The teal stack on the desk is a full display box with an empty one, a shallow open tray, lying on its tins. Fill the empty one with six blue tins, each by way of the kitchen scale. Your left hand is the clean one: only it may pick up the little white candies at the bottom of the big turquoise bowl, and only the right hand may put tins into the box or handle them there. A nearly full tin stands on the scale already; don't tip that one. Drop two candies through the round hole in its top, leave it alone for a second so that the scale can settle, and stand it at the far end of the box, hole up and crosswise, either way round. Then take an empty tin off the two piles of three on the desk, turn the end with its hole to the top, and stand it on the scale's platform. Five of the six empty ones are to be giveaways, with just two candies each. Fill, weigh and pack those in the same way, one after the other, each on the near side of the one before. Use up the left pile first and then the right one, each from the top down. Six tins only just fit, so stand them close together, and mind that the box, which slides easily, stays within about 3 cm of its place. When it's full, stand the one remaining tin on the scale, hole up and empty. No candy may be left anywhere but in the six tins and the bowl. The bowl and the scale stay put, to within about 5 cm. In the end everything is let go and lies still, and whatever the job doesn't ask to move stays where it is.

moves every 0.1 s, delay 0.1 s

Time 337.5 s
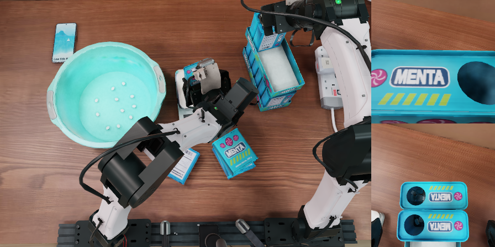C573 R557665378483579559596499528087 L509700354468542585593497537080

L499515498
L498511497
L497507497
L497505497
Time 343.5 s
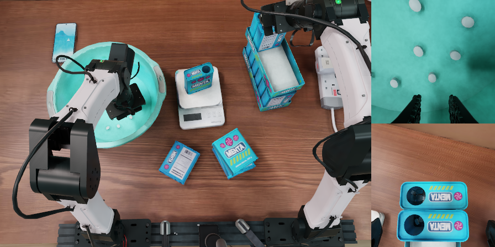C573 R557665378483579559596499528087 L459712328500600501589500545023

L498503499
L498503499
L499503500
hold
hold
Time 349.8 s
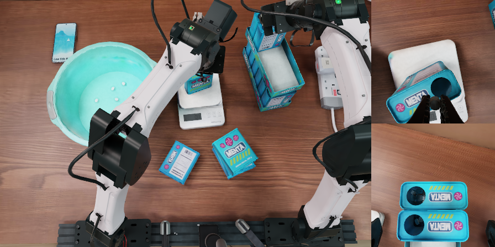C573 R557665378483579559596499528087 L512685352508594533599496487008

L507507500
L506504499
L505502498
L505500498
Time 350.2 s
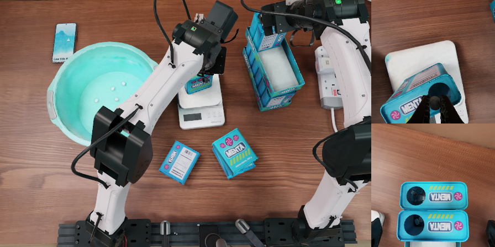C573 R557665378483579559596499528087 L513687353508594533599496487008

L505500498
L505500498
L505499498
L504500498
L501500500
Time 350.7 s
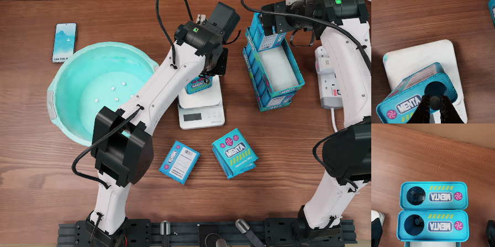C573 R557665378483579559596499528088 L514687352508594533599497485008

hold
hold
hold
hold
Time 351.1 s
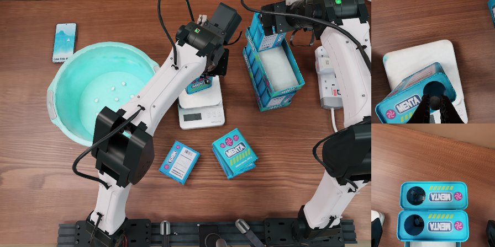C573 R557665378483579559596499528088 L514687352507594533599498485008

hold
L500500500500499500515
L500500500500499500515
L500500500500499500512
hold
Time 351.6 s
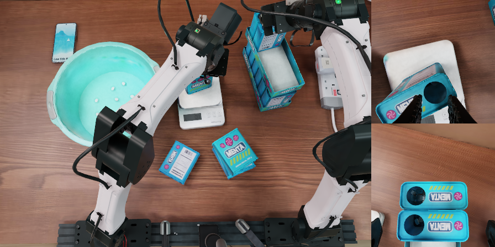C573 R557665378483579559596499528088 L514687352507594533599498485022

hold
hold
hold
hold
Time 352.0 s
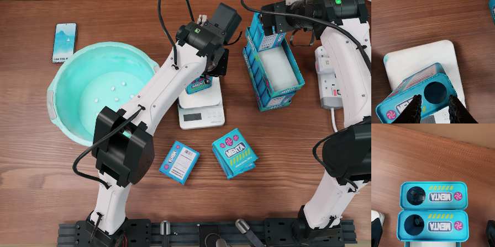C573 R557665378483579559596499528088 L514687352506594533599498486022

L495478503501499497500
L490458506503499494500
L479459502503499494500
L469469496503500495500
L470479492501500497500
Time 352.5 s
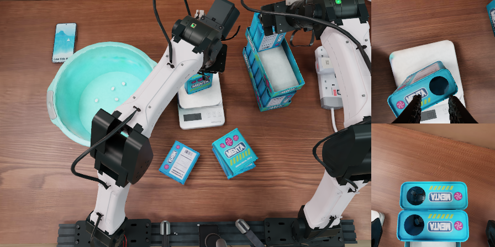C573 R557665378483579559596499528088 L509682352507594532599497487022

L468482490500497496500
L466485488500493495500
L461487486499490495500
L458488487499488495500
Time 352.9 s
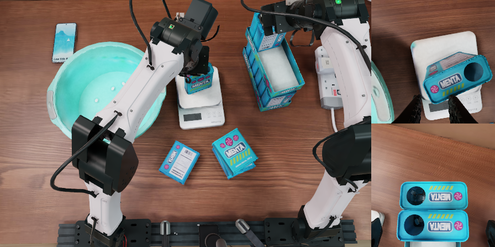C573 R557665378483579559596499528088 L498682348505595530600497494022

L459490487499486495500
L459493487499486495500
L459497487499486495500
L459498487499486495500
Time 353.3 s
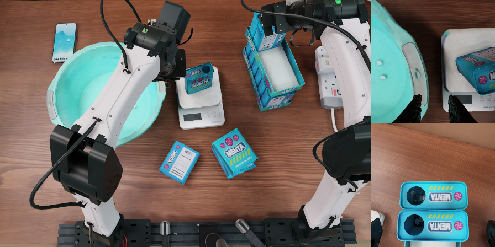C573 R557665378483579559596499528088 L485683345501596526600497508022

L460499487499486496500
L462502487499486496500
L462504487499486496500
L462505487499486496500
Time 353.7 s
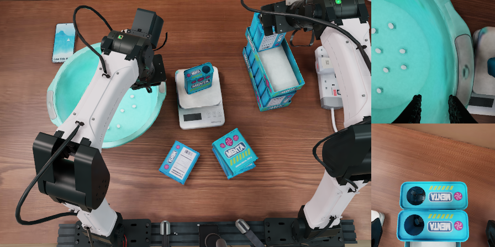C573 R557665378483579558596499528088 L472688341498598522597497523022

L463507487500486496500
L465510487500486496500
L466511487499486497500
L472518488497486497500
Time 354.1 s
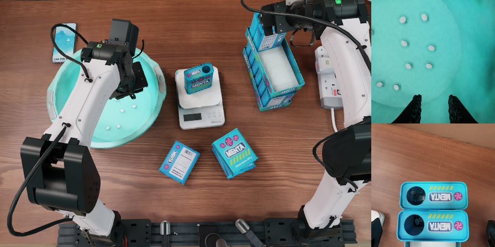C573 R557665378483579559596499528088 L458695337495598517592498540022

L478522490497487497500
L484525491496489496500
L488523491496491497500
L493523493496492497500
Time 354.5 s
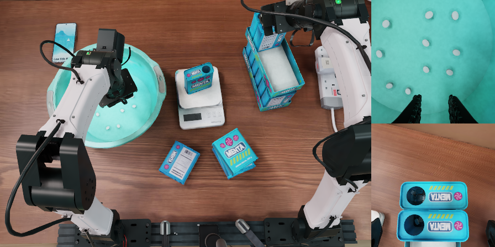C573 R557665378483579559596499528088 L453702335494599514587499548022

L496521494497493497500
L497518496497494497500
L497516495497494497500
L497512496498495497500
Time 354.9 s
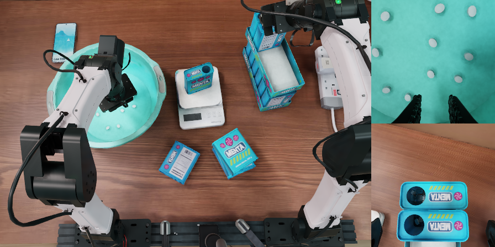C573 R557665378483579558596499528088 L453709334494599510585500553022

L498510496499496497500
L498509497499497497500
L498510497499498497500
L498511497499498498500
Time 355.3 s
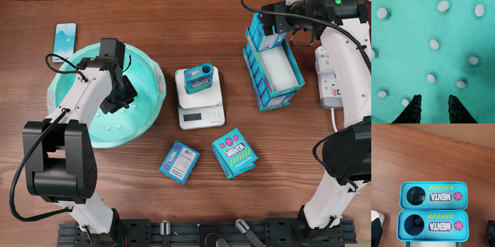C573 R557665378483579558596499528088 L453711335494599510584500554022

L498509496
L498506496
L498503497
L498502498
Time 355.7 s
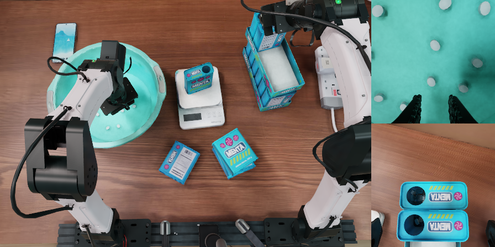C573 R557665378483579558596499528088 L452713334494599510584500555022

L498502498
L499501498
hold
hold
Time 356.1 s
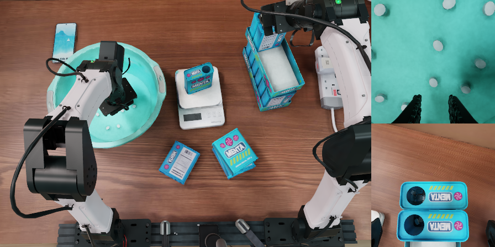C573 R557665378483579558596499528088 L452713334495599509583499556022

hold
hold
hold
L499506500
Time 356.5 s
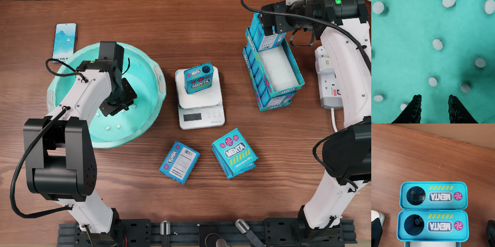C573 R557665378483579558596499528088 L452713334496600509583499556022

L498512500
L498513499
L499513497
L499511498
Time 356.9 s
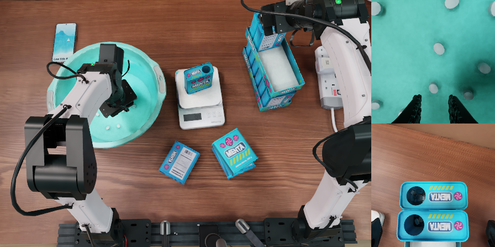C573 R557665378483579558596499528088 L452717334496599510583498556022

L500510499
L500510499
L500510499
L500510499
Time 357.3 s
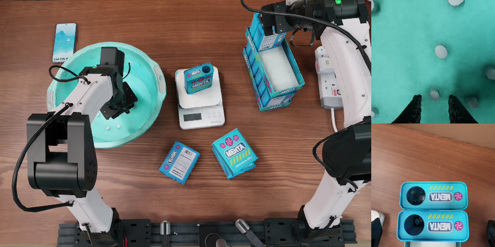C573 R557665378483579558596499528088 L452720334496599510583498556022

L500508500
L500505500
L500502500
hold
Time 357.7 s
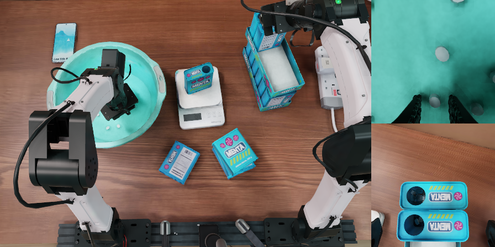C573 R557665378483579558596499528088 L452721333496599509583498556022

hold
L500501500500501500478
L500501500500501500478
L500501500500501500494
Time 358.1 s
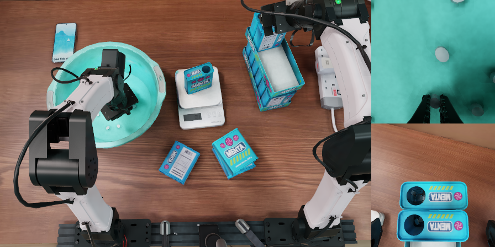C573 R557665378483579558596499528088 L452722334496599509583498556007

L500501499499501500494
L500500499500501500494
L502485506503503502494
L505470513506505504494
L505458510505506504494
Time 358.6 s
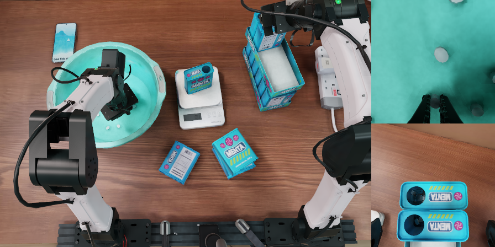C573 R557665378483579558596499528088 L452721333495600508583499555007

L504447511507507504494
L514433516511512503494
L524426519513516503494
L537426522514519503494
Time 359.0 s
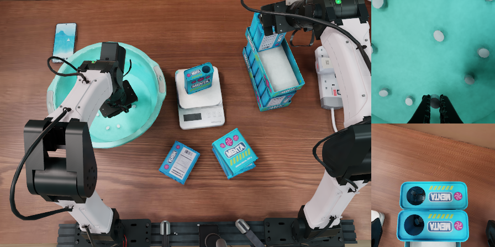C573 R557665378483579558596499528088 L455708332495600508588501547007

L545430523515519502494
L546444521512517502494
L543456519510515503494
L538465517508512503494
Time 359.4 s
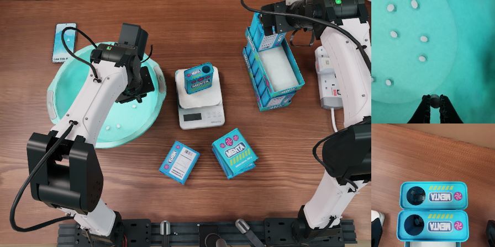C573 R557665378483579558596499528088 L470692337497598518596498528007

L537472516506511503494
L538475515506511502494
L540473515507511501494
L529476512506508501494
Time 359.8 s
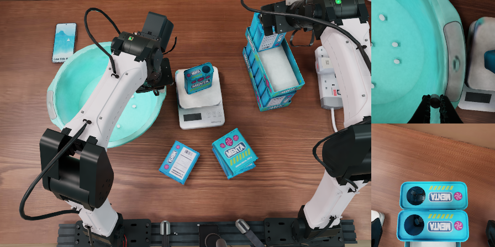C573 R557665378483579558596499528088 L482687341499598521599498516007

L531478512506508501494
L534480512506509501494
L543478513507511501494
L533481509506509501494
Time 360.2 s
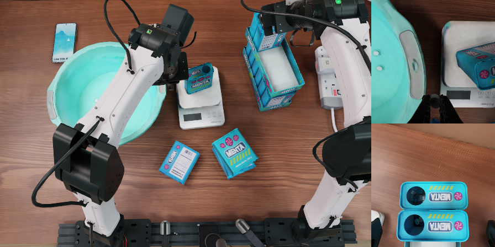C573 R557665378483579558596499528088 L493683344501597524600497506007

L533483510507509501494
L535485511507510501494
L542485513507512501494
L533487509506510501494
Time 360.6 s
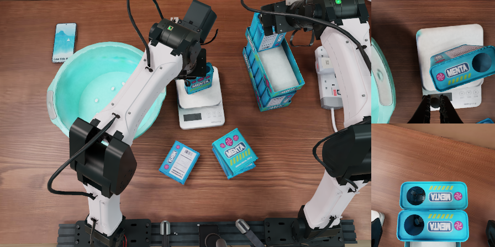C573 R557665378483579558596499528088 L504682347504596528600497496007

L526491513507508500494
L521493517508507500494
L521494520509507499494
L519494515508506500494
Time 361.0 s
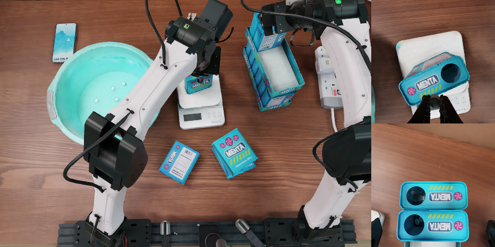C573 R557665378483579558596499528088 L510683351507595531599496488007

L514496508506504500494
L510497505504502500494
L507498503503501501494
L506502501
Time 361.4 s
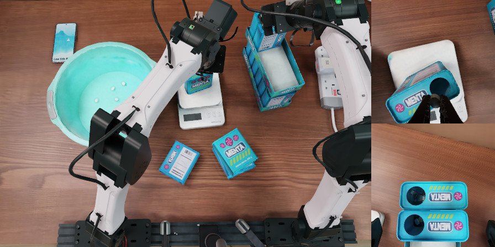C573 R557665378483579558596499528088 L512684352508594533599496486007

L506504500501500502494
L505506499
L505508498
L504506498
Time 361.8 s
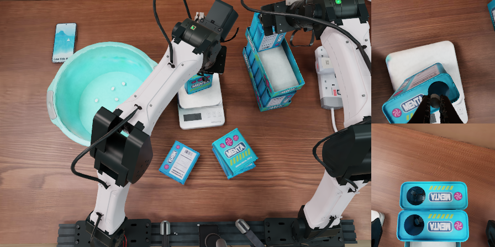C573 R557665378483579558596499528088 L513686353508594533599496486007

L504503497
L504500498
L504499498
L504499498
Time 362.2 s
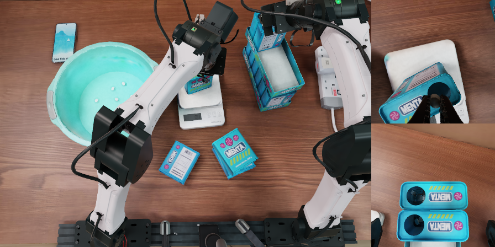C573 R557665378483579558596499528088 L513687353508594532599497486007

L504499498
L503499499
hold
hold
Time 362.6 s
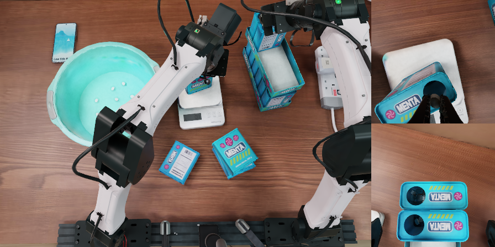C573 R557665378483579558596499528088 L514688352507594533599498485007

hold
hold
hold
L501499500500500500516
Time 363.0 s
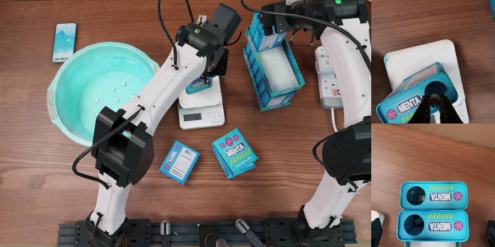C573 R557665378483579558596499528088 L514687352506594533599498486007

L501499500500500500516
L501499500500500500512
hold
hold
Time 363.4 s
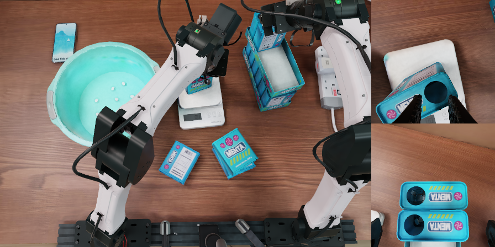C573 R557665378483579558596499528088 L514688352506594533599498486022

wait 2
L500498501
L500482500502501498500
L501467498505503496500
L502463500506503495500
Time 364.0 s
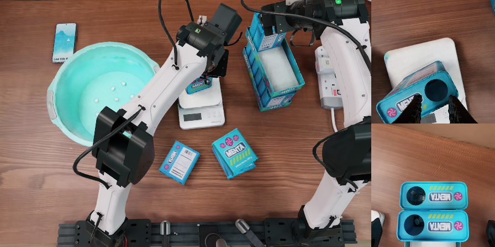C573 R557665378483579558596499528088 L514687352506594533599499486022

R489499494 L495469486507505495500
R479499488500500499500 L488471474509508495500
R468499482 L481478461509509496540
R462494480501499500500 L480485456508509497540
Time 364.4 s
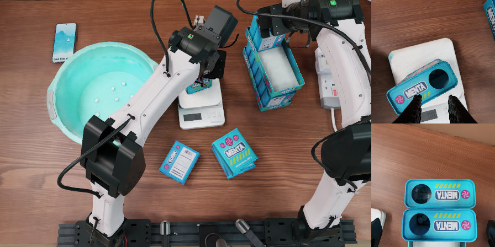C573 R552668375484582556595499530088 L511681347511591540598496482043

R466486481504500501500 L481492458507509498540
R467486481504501501500 L481498459506509498528
R466491478503501501500 L480500459506508498516
R466494479 L481501460506508498500
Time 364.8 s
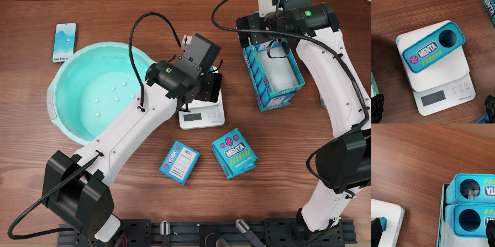C573 R540668370482581556595498533088 L504681334515588546597496475088

R465497478 L481502460506508498500
R466498479502502501500 L481504459506508498500
R468498479502502501500 L481506460505508498500
R469503480502502501500 L483506461505508498500
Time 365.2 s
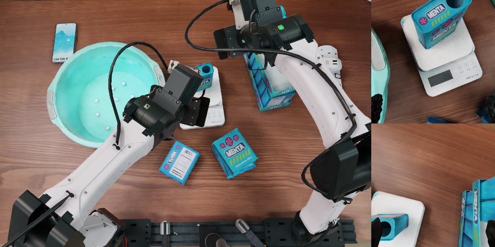C573 R527671364481582555594498535088 L497682322519584550595496470088

R470508481501502501500 L484508463505508498500
R470513481500502500500 L484509462505508498500
R479508486 L488507472504507499500
R480511487500502500500 L488509471504507499500
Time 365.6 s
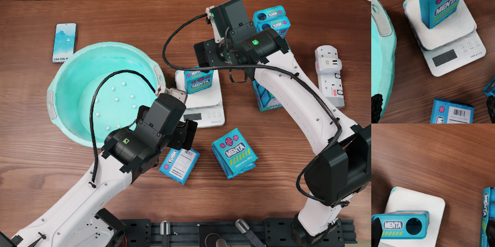C573 R516675358481582554593499536088 L492684311523581554594496465088

R479515487500501500500 L485512468504507499500
R474520484 L481516461503507500500
R480517486499500500500 L487511472503506500500
R490519491 L486513471503506501500
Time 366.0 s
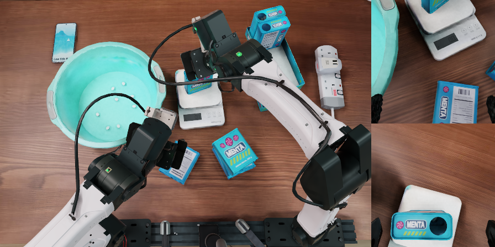C573 R509678354479581554593499537088 L487686302527578556592496461088

R497521497 L484515469503506501500
R499523497 L482516467503506501500
R498520496 L486512475503505501500
R498517496 L488510479503504501500
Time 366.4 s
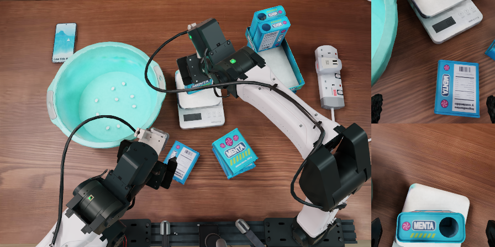C573 R509682354479581555593500536088 L482688292531575558590497456088

R498514497 L490510481503504501500
R498513497 L491508484504504500500
R498513497 L492507487503503499500
R498513497 L493508489502502500500
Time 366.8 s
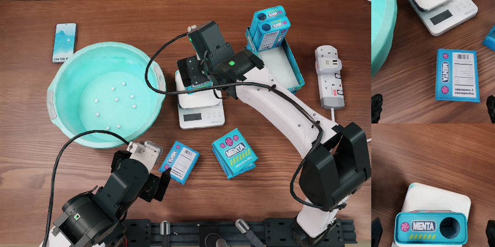C573 R508683354479581555593500536088 L479689287534573560588497453088

R498512497 L494508489502502501500
R498512497499500499500 L495509490502502501500
R498513497 L494508491502501500500
R498512497 L494508492
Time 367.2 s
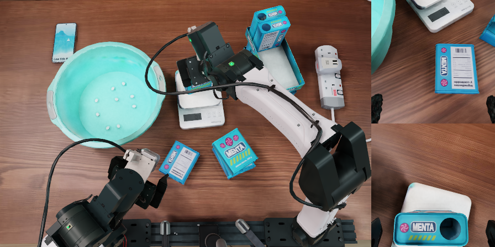C573 R508684354479581555593500536088 L478689284535572560587499451088

R498509497 L495508495
R498506498 L497508497
R499506498 L497508498
R499506498 L498508498
